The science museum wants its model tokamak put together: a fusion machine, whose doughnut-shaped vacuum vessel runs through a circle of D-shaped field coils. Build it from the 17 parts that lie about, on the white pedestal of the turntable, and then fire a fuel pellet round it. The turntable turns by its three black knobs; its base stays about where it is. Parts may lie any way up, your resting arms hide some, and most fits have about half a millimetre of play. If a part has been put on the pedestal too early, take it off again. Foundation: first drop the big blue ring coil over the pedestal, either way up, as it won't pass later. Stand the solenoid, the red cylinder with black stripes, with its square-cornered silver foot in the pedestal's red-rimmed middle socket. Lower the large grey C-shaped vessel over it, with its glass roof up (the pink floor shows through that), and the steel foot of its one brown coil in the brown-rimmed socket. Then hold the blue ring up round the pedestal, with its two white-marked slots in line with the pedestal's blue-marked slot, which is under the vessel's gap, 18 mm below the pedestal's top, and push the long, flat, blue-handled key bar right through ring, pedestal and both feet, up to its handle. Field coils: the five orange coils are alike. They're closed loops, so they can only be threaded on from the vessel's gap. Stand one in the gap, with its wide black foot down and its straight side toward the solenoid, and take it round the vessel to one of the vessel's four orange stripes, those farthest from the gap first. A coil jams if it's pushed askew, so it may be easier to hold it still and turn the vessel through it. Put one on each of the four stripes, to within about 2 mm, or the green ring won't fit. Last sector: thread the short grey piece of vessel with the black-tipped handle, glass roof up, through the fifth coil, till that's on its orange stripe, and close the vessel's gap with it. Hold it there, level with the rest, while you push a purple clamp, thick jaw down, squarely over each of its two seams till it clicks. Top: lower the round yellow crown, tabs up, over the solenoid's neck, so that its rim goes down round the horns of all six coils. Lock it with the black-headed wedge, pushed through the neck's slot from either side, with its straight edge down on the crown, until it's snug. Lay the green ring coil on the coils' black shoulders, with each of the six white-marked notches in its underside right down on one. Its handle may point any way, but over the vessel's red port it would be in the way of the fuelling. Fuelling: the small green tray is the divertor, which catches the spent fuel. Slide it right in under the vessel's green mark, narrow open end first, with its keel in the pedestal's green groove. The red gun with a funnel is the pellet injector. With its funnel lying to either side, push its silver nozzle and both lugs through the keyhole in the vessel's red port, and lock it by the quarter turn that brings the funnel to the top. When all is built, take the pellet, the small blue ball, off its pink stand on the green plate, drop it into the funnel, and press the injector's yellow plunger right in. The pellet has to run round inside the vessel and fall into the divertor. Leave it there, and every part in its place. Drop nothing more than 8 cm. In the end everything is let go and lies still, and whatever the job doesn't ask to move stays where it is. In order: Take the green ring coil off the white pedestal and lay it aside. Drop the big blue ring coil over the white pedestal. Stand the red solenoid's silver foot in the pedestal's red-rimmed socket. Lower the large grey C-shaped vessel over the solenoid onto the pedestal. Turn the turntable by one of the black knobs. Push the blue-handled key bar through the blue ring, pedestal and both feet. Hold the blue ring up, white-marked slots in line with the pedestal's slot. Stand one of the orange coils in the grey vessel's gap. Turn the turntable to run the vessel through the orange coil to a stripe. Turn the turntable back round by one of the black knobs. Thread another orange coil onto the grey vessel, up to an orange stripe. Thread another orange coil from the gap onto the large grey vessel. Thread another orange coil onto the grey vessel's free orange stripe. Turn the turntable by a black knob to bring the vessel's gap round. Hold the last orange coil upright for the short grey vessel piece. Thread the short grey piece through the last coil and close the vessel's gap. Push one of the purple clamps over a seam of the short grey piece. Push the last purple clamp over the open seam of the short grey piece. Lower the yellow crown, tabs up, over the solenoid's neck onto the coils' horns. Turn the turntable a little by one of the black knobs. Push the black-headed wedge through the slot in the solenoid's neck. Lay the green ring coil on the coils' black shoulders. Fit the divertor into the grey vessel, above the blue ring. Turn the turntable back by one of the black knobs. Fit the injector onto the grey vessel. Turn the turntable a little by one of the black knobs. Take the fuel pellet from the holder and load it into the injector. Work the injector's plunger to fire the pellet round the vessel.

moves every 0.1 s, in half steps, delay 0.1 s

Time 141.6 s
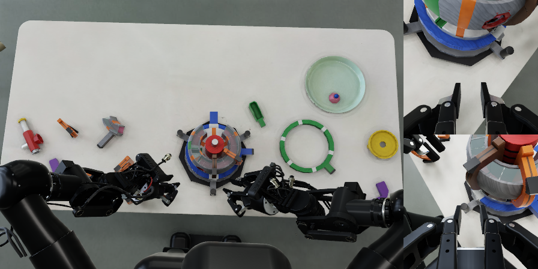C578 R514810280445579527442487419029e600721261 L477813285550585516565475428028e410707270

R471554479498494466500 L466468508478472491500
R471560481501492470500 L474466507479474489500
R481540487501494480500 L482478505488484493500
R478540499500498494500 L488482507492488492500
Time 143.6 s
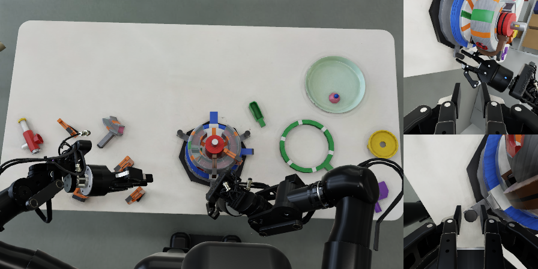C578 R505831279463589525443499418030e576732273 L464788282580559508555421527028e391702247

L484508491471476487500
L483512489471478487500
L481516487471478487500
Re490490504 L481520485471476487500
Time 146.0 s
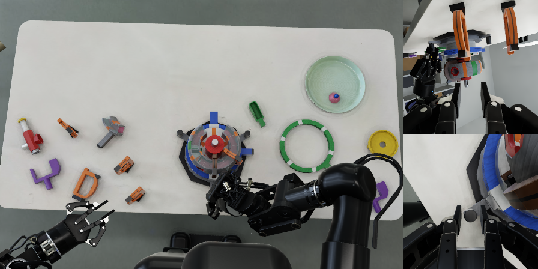C578 R505831279463589525443499418030e574729273 L435810265573530562437492578028e383732209

L510522498496490492500
L517518511500496494500
L519518511500496494500e517536483
L515516511e517530481
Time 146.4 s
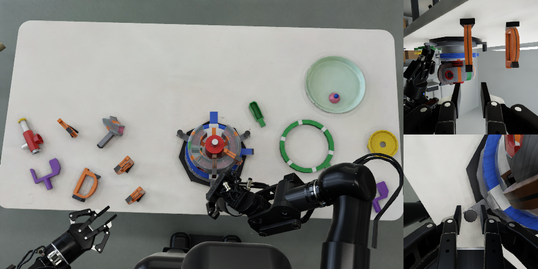C578 R505831279463589525443499418030e574729274 L437814265571528564434496575028e386739203

L512512507500496496500
L510512504
L510512506500498496500
L510512506
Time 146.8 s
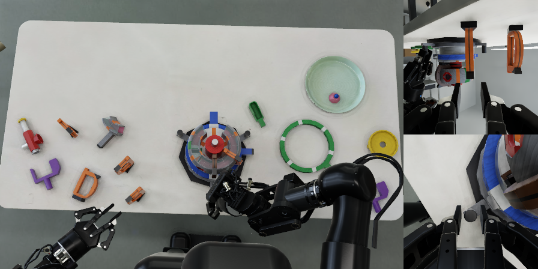C578 R505831279463589525443499418030e574729274 L440816267571526566432498573028e389744200

L510510506498498498500
L506508504
L504504502
hold
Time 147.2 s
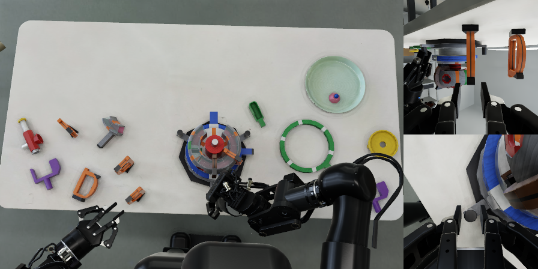C578 R505831279463589525443499418030e574729274 L441818268570526566431499573028e390746200

hold
hold
R500500500500500500487 L512506509
R500500500500500500487 L523508521500502498500
R512500499500498500491 L527504527
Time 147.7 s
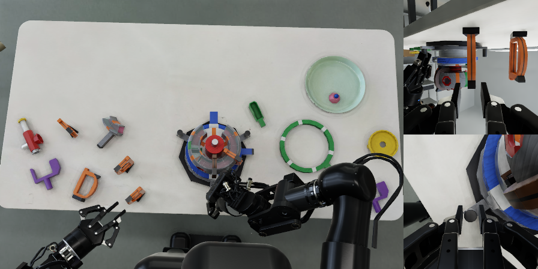C578 R505831279463589525443499418019e574729273 L443819269571526566432500573028e390747201

R526500501 L523506525
R548500506502498500500 L519506519
R561500511502496500500 L517504515
R565500519 L508500508
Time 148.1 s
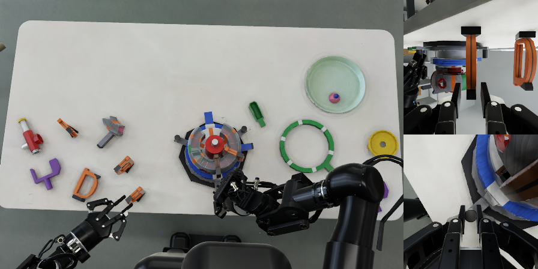C578 R511831280461589525446500416018e578727273 L447820273571526566432500573028e392750202

R563500525500498498500 L504498504
R560500533 L502498502500500500472
R558500539500498498500 L500498502500500500472
R554500547500496498500 L500498500500500500485
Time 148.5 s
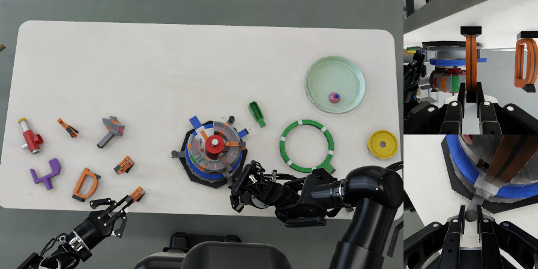C578 R522831284460589523448499415018e585723271 L447820273571526566432500573014e392751202

R553500554 L500500500500500500489
R547500562504498498500 L500500500500500500489
R541500566 L500500500500500500489
R531500567502498498500
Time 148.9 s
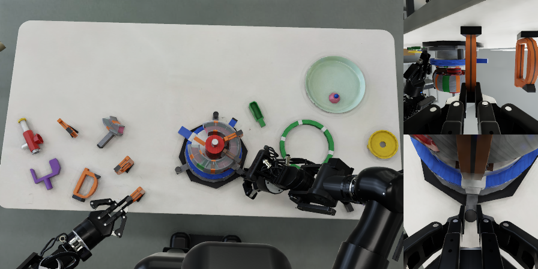C578 R531831294460589521451498413018e588720269 L447820273571526566432500574012e392751202

R523500567
R515500567502496498500 L500492500e502498490
R509500568 L500482500e497490488
R504500544 L500486498
